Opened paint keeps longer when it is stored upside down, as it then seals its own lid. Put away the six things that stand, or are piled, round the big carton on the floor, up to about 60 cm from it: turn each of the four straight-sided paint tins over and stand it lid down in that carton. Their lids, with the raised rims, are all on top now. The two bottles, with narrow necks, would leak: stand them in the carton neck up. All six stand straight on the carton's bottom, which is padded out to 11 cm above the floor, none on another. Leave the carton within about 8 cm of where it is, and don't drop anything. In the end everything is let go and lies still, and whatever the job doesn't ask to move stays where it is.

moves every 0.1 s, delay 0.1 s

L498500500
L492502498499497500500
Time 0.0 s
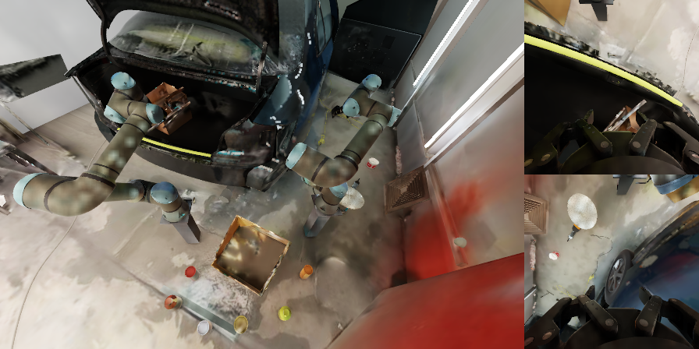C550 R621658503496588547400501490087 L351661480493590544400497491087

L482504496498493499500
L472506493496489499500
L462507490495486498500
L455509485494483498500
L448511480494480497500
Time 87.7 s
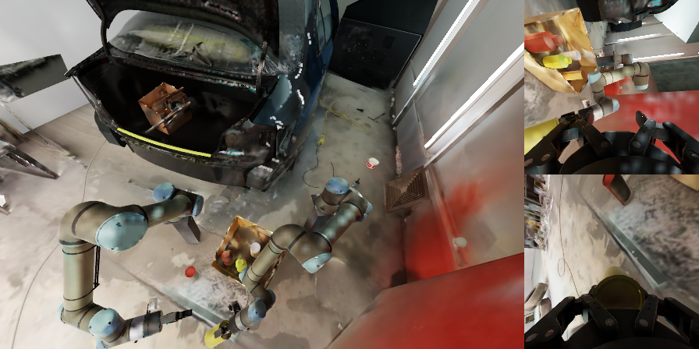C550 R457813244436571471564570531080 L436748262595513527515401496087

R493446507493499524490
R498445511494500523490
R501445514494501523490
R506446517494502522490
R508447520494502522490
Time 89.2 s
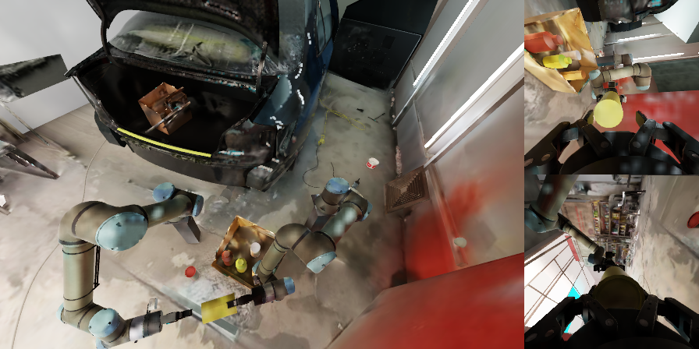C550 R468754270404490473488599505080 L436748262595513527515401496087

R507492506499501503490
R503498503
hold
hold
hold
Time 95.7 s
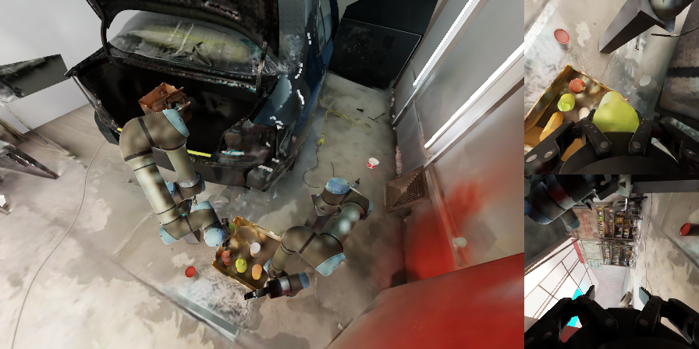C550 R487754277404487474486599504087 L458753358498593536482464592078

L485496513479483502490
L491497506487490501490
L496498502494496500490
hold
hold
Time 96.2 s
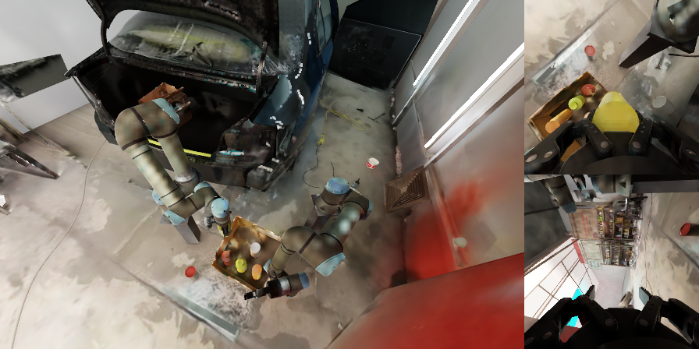C550 R487754277404487474486599504087 L454752362492598516468482593078

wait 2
L501502499500499500490
L505507497499495499490
L510514495499489498490
L516522493499483497490
L520530493500478497490
L524537492499474496490
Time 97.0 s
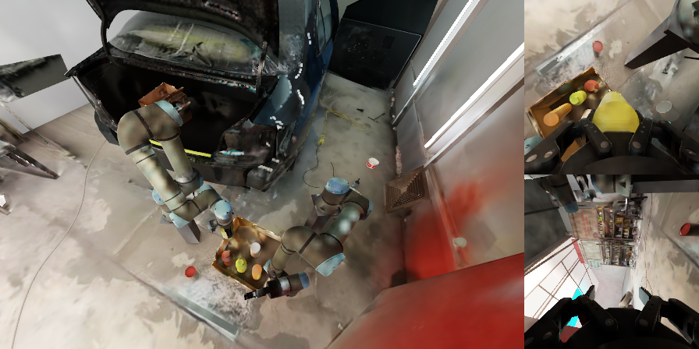C550 R487754277404487474486599504087 L458758360493599514453484587078

L525543494499470495490
L525548496498467495490
L524551499498465495490
L522555503498465496490
L519556507498465496490
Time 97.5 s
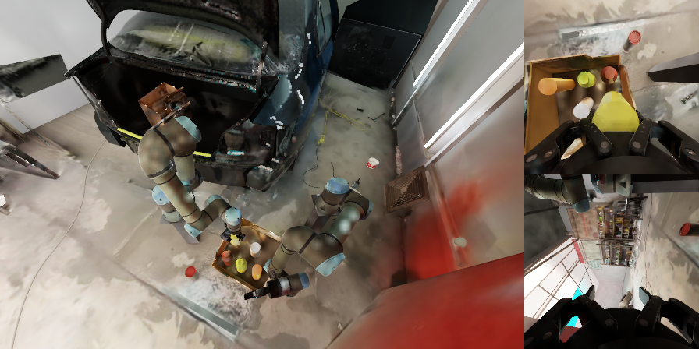C550 R487754277404487474486599504087 L469778358495600508416491554078

L515557510498465496490
L511555512498465496490
L507552513498468497490
L504547514497471497490
L501541514498475498490
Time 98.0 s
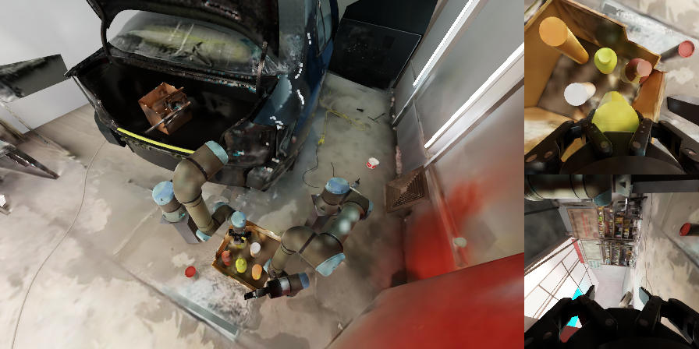C550 R487754277404487474486599504087 L475805364498600502400498499078

L499533513498479498490
L499525510499484499490
L499515506499490499490
L499507502500496500490
L500502500
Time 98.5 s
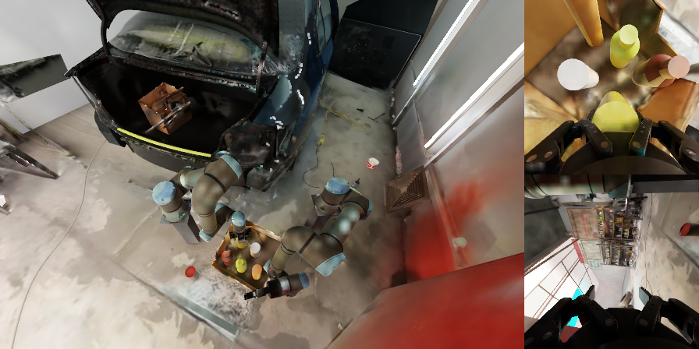C550 R487754277404487474486599504087 L475815368500600500403500477078

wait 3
L500502500
L500502500
L500503500
L500502500
L500503500
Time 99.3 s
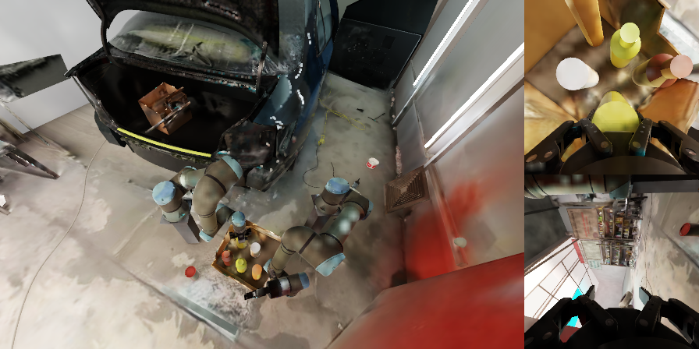C550 R487754277404487474486599504087 L474816368500600500403500476078

L500503500
L500503500
L500502500
L500502500
hold
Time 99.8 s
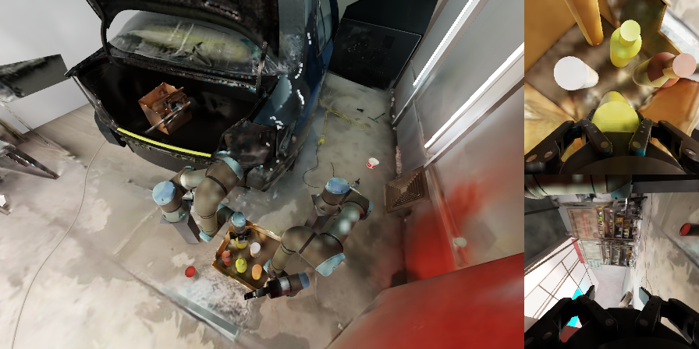C550 R487754277404487474486599504087 L474817368500600500403500476078

hold
hold
hold
L501500499500500500514
L501500499500500500509
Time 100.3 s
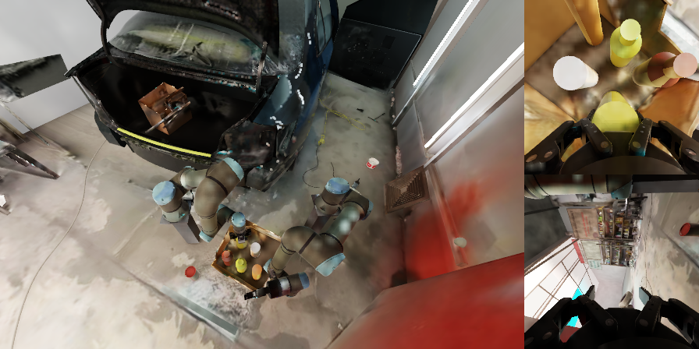C550 R487754277404487474486599504087 L474818368500600500403500476078

L500494500500500500509
L499488500500500500507
L500483500
L500483500
L500483500
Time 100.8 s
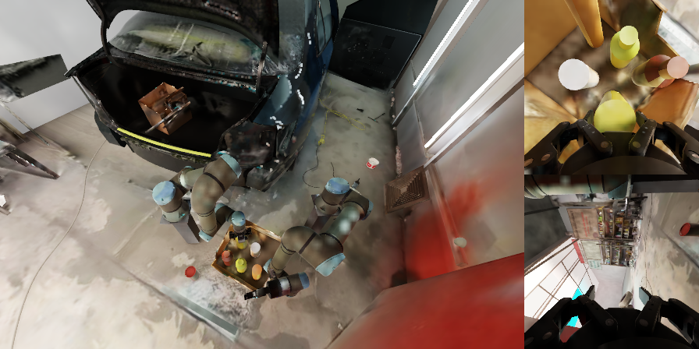C550 R487754277404487474486599504087 L475813368500600500403500476087

L500483500
L500483500
L500483500
L499489501
L500495500
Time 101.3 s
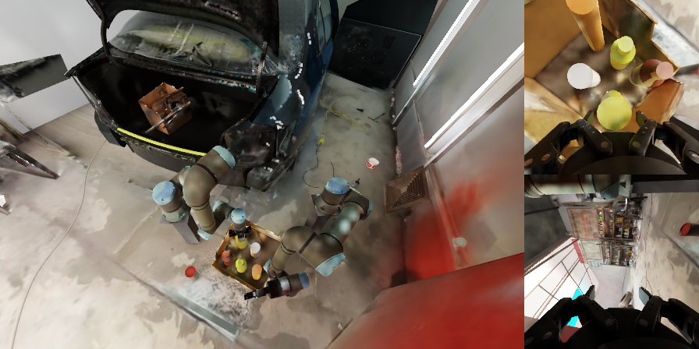C550 R487754277404487474486599504087 L475806368500600500403500476087

L499500501
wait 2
L496488482499500498500
L482461445495500494500
L465438414491500492500
L462444423491500493500
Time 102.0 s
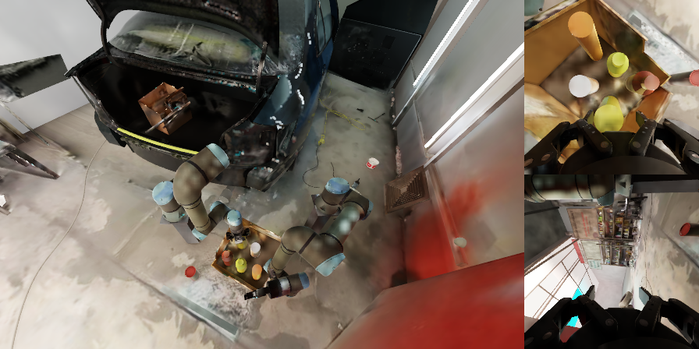C550 R487754277404487474486599504087 L471798356504600497403504476087

L478471460495500497500
L494493490
hold
hold
hold
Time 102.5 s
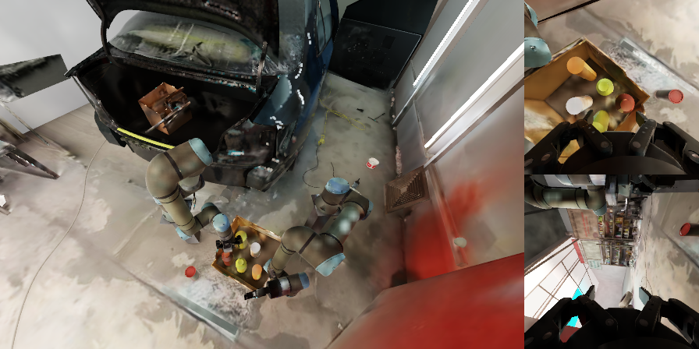C550 R487754277404487474486599504087 L463787342509599491403506476087

L496503495
L485511483501500503500
L469523467502500506500
L451534455505500508500
L435543450507500509500
L422549453510500509500
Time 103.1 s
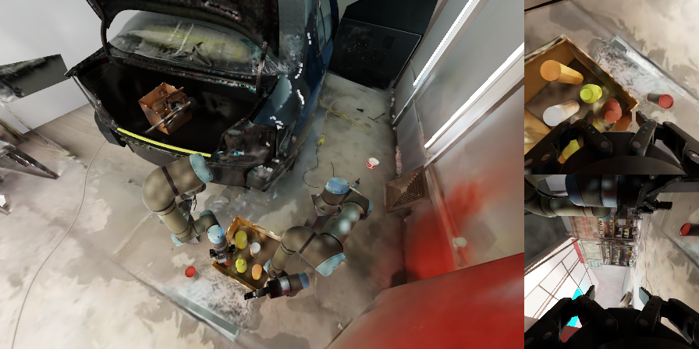C550 R487754277404487474486599504087 L451796329502600495403500476087

L413552461512500508500
L409552474514500506500
L412550487514500503500
L421545499513500501500
L435538506512500498500
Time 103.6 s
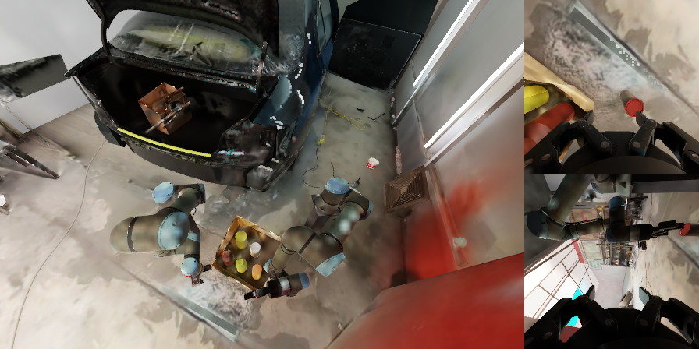C550 R487754277404487474486599504087 L412819315492599514403495475087

L452529510509500498500
L471518508506500498500
L487508505
L497502501
hold
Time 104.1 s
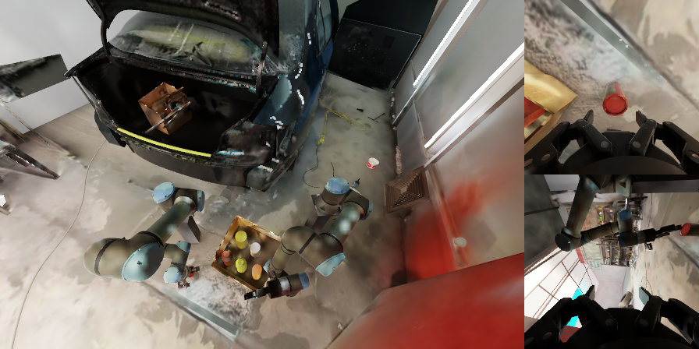C550 R487754277404487474486599504087 L395828318494597525403500475087

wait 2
L498513501
L495542505
L492568511
L494564515
L497534510
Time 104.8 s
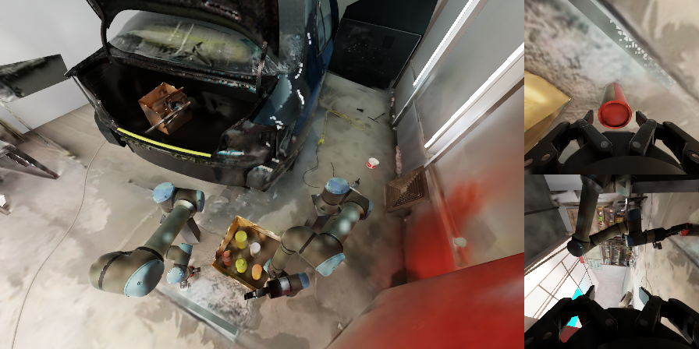C550 R487754277404487474486599504087 L394844320494597525403500475087

L499509503
hold
hold
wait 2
L500500499500500500460
L500500499500500500460
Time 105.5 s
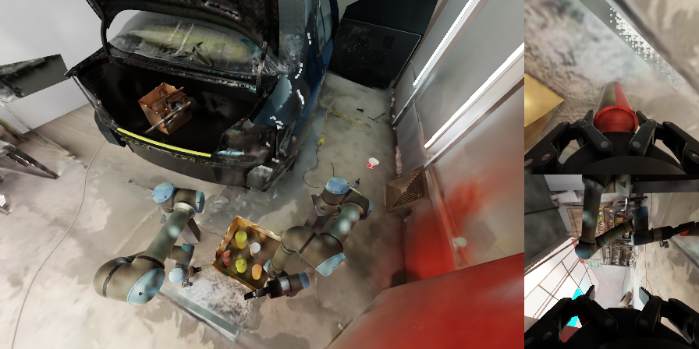C550 R487754277404487474486599504087 L393850322494597525403500475087

L500500499500500500460
L500500500500500500460
L500494500500500500460
L500488500500500500460
L500483501
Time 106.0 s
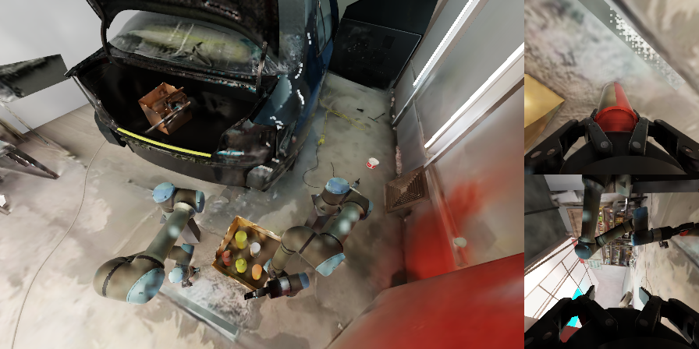C550 R487754277404487474486599504087 L393848321494597525403500475070

L500483501
L500489501
L500496500
hold
hold
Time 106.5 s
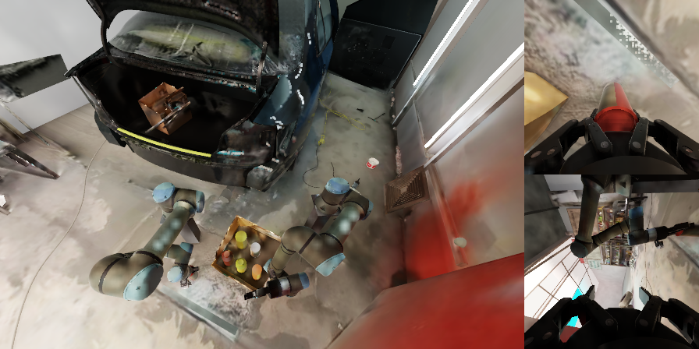C550 R487754277404487474486599504087 L393844321494597525403500475070

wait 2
L501500500
L503499498502499498490
L506497494504497495490
L510493488506495493490
L512489485507494491490
L514484483507494489490
L515479482508494488490
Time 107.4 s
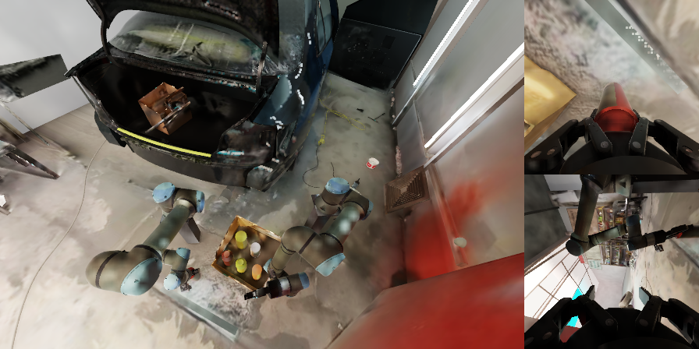C550 R487754277404487474486599504087 L398840317502594534406514469070

L516474481508494487490
L516469481508494487490
L516465483508495487490
L515463483507496488490
L514464486506496489490
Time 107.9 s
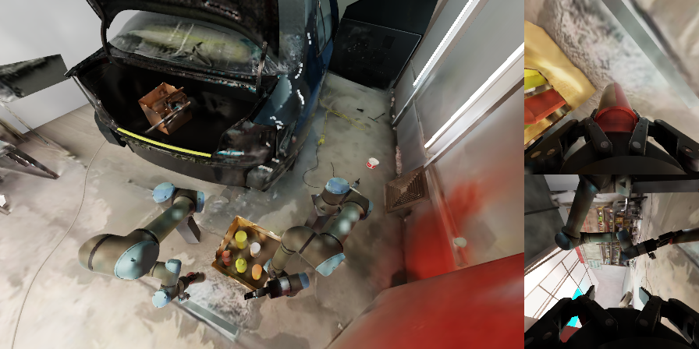C550 R487754277404487474486599504087 L404828311516587546413535465070

L512468488505497490490
L509474491504498492490
L505483494502499495490
L502492497
L500498499
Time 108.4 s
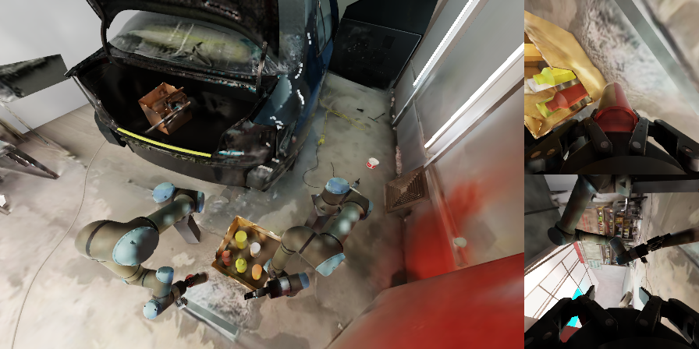C550 R487754277404487474486599504087 L409816307525581553420548464070

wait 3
L501498499
L505496498501500497490
L510492497503500494490
L515489494505499491490
L519484492506499488490
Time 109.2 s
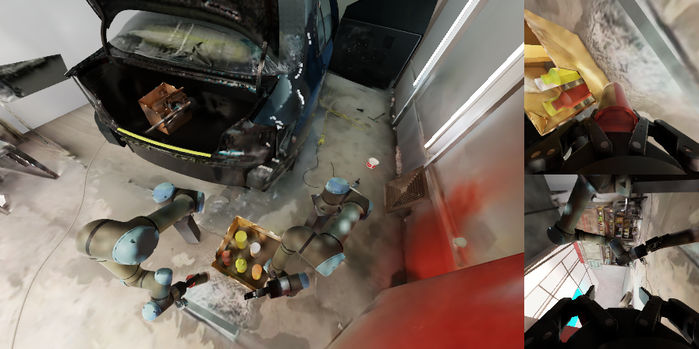C550 R487754277404487474486599504087 L412814306530578556423554466070

L523479489506500486490
L526473488507501484490
L527466484508502482490
L529460481508502481490
L530455478508504480490
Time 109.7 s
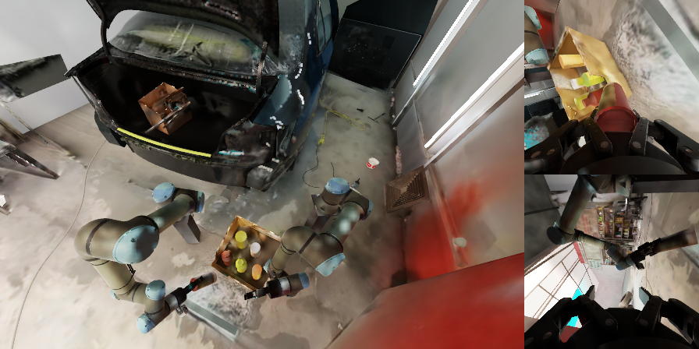C550 R487754277404487474486599504087 L423801300549560563440576475070

L529451475507505481490
L528448472507506481490
L527445470507507482490
L526444468507508482490
L524444467506509484490
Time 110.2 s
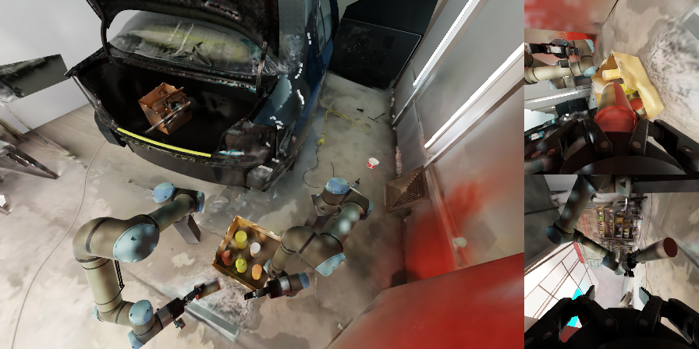C550 R487754277404487474486599504087 L435780289568537564461591489070

L521446466505509486490
L518450468505509488490
L515455471504508489490
L513461474503508491490
L510468478502507493490
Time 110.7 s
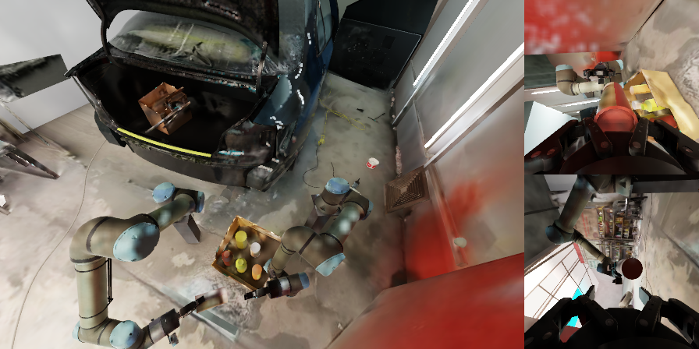C550 R487754277404487474486599504087 L444757275582516555480598501070

L508475483502505496490
L504484490501503498490
L502493496
L501498499
hold
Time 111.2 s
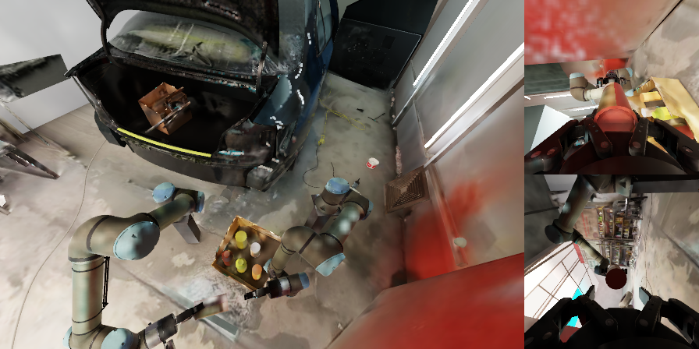C550 R487754277404487474486599504087 L446749269586511550485599504070

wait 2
R483499494
R444496483500499502500
R409492476499498503500
R415492482500498503500
R456496492
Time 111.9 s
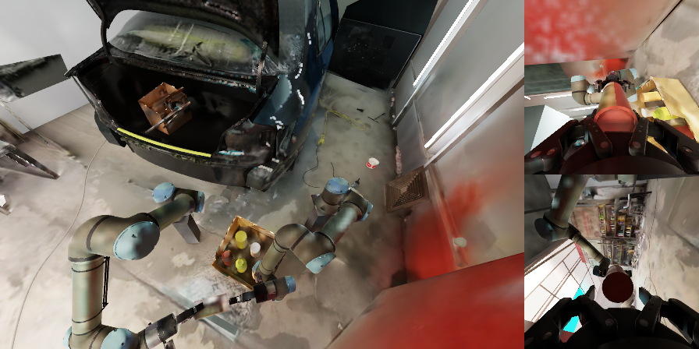C550 R461751270405484472483598503087 L446749269586511550485599504070

R489501498
R501503500
R501503500
R501502500
R501502500
R501502499
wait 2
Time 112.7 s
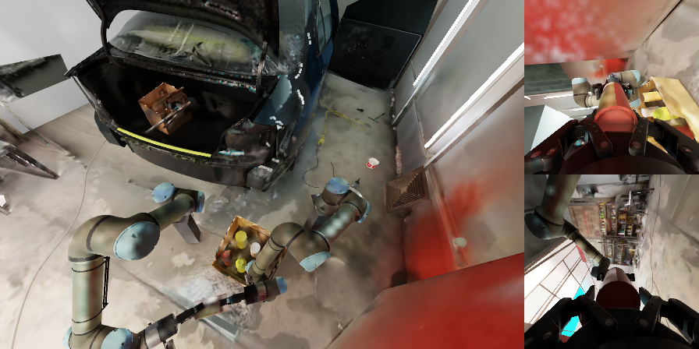C550 R459751269405484472482598503087 L446749269586511550485599504070

hold
hold
R500500500500500500460
R500500500500500500460
R500500500500500500460
R500500500500500500460
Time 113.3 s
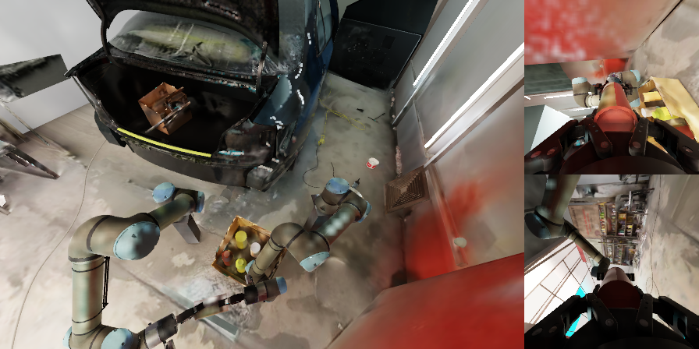C550 R459751269405484472482598503069 L446749269586511550485599504070

R500500500500500500460
R500500500500500500460
hold
hold
L500500500500500500517
L500500500500500500517
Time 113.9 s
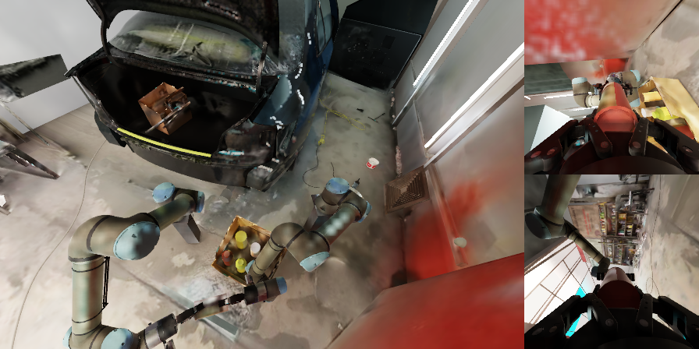C550 R459751269405484472482598503069 L446749269586511550485599504070

L500500500500500500517
L500500500500500500514
hold
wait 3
L484499491
L455495475
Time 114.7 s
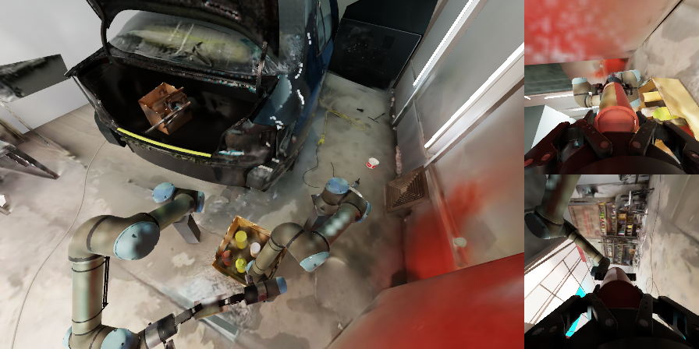C550 R459752269405484472482598503069 L446748269586511550485599504087

L442494470
L461497481
L488500495
hold
hold
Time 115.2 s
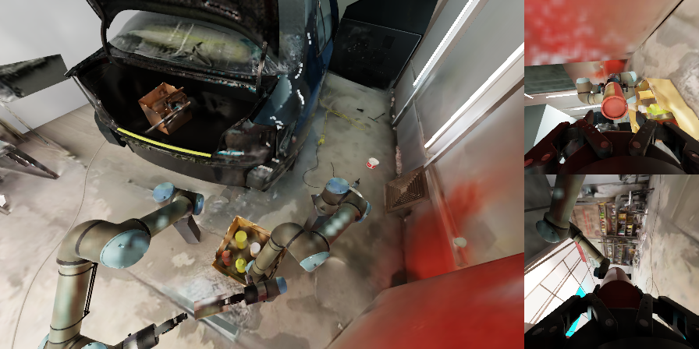C550 R459752269405484472482598503069 L431747260586511550485599504087

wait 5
R499500501500500499490
R496499503502500496490
R493498506505500492490
R491496510509499488490
R493498515511499484490
R497500523512499480490
R505504531512499477490
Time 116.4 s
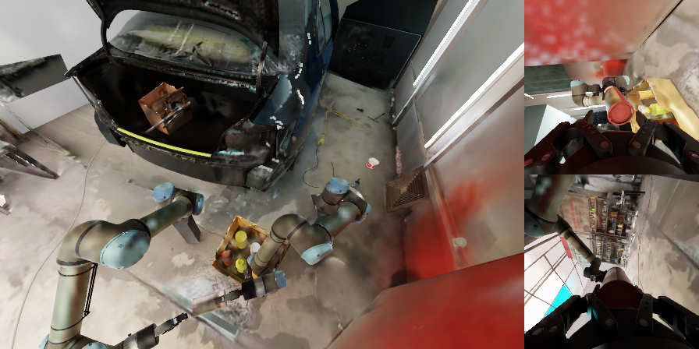C550 R456752274405504470500599515069 L431747260586511550485599504087

R516508540512499474490
R530513549512499472490
R544516556512500471490
R559520562511501470490
R572522565510502470490
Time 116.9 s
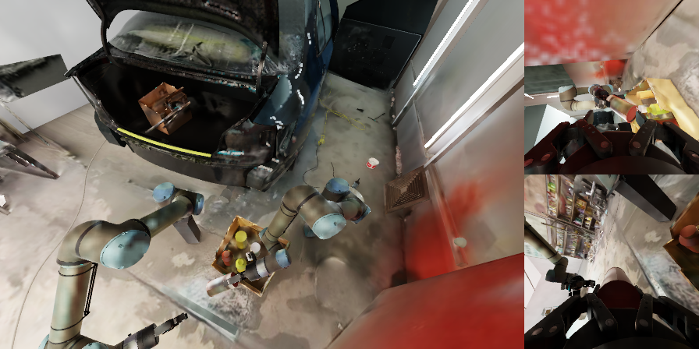C550 R468758295417549475540585534069 L431747260586511550485599504087

R582523566509502470490
R588523564508502472490
R589520559506503474490
R586518552505504477490
R574514542503504481490
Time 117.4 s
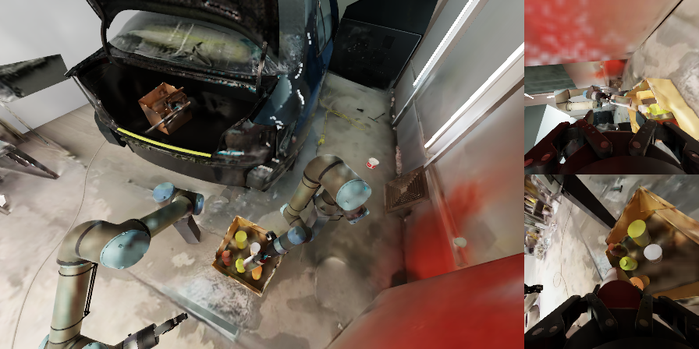C550 R507768324447584486573554542069 L431747260586511550485599504087

R558511531502502486490
R536507519501501491490
R516503508501500496490
R504501502
hold
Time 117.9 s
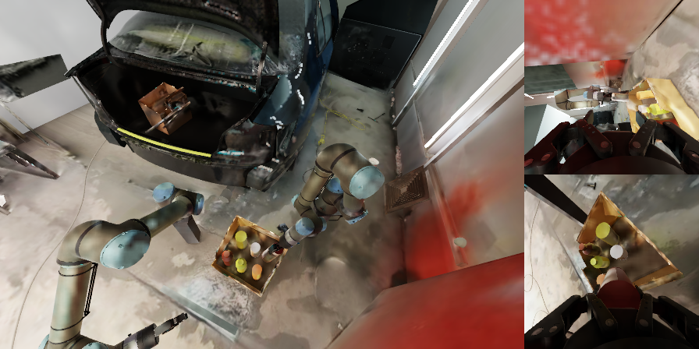C550 R526772335461592490582539541069 L431747260586511550485599504087

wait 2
R498510502502499498490
R491535505506494492490
R486568512510487484490
R486594518511482477490
R494602522509480475490
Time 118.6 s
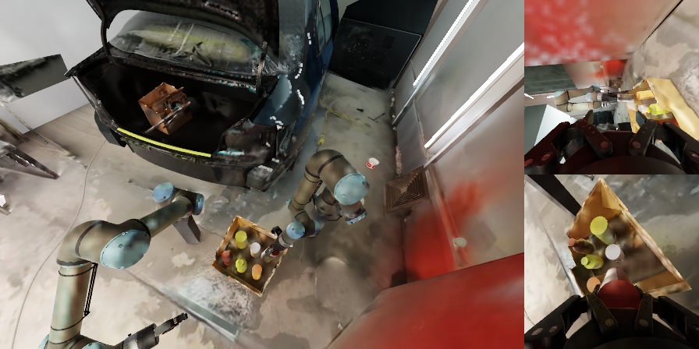C550 R522792338478597496581520555069 L431747260586511550485599504087

R501592521506483478490
R506563516503488485490
R504530508501495492490
R501508502500498497490
hold
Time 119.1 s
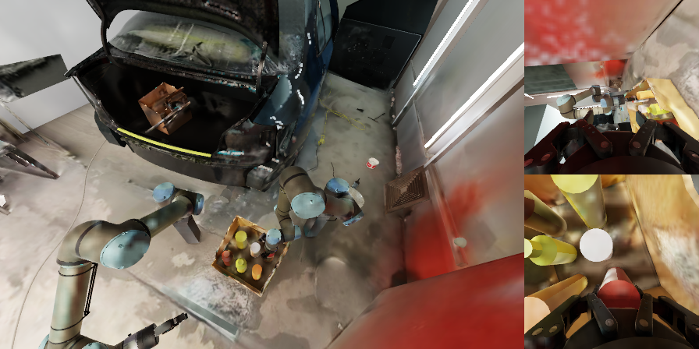C550 R523817344500600500572500569069 L431747260586511550485599504087

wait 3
R500501500
R501502500
R501503500
R500503500
R500503500
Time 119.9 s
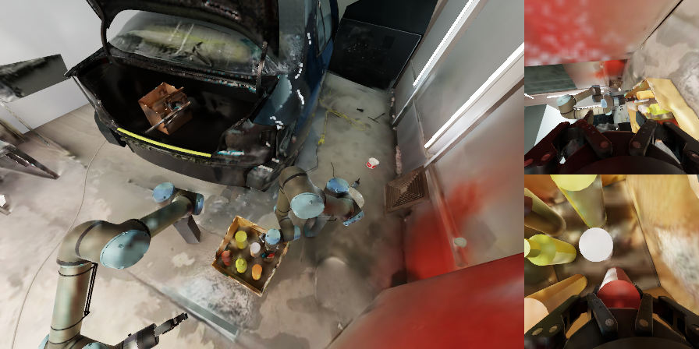C550 R523818344500600500572500569069 L431747260586511550485599504087

R500503500
R500503500
R500503500
hold
hold
